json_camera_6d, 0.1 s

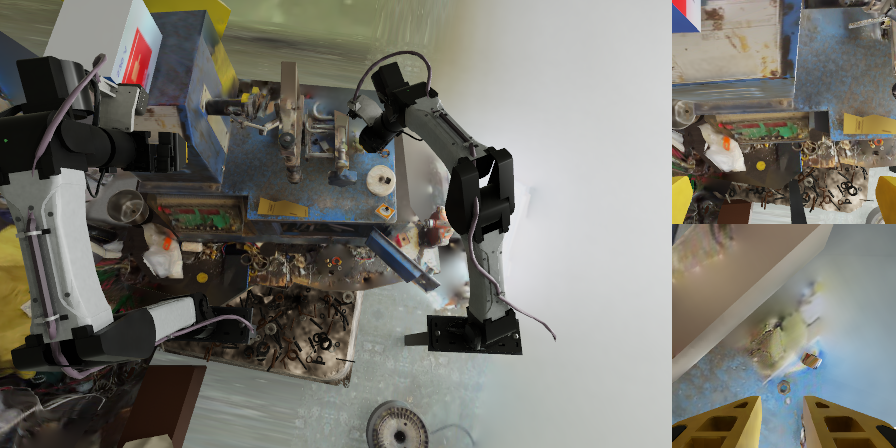R 88 -216 939, -30 12 95, 64 -71 29, 20. L -326 -128 631, 4 -17 99, 100 5 -3, 94. Camera 1132, 1 -32 -95
{"right": {"position": [0.088, -0.216, 0.939], "rotation": [-0.704, -0.698, -0.132, 0.645, -0.706, 0.292], "gripper": 0.020}, "left": {"position": [-0.326, -0.128, 0.631], "rotation": [0.047, -0.985, -0.168, 0.998, 0.053, -0.032], "gripper": 0.094}}

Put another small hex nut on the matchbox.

{"right": {"position": [0.090, -0.209, 0.953], "rotation": [-0.733, -0.670, -0.120, 0.624, -0.732, 0.276], "gripper": 0.021}, "left": {"position": [-0.326, -0.128, 0.630], "rotation": [0.047, -0.984, -0.169, 0.998, 0.054, -0.032], "gripper": 0.094}}
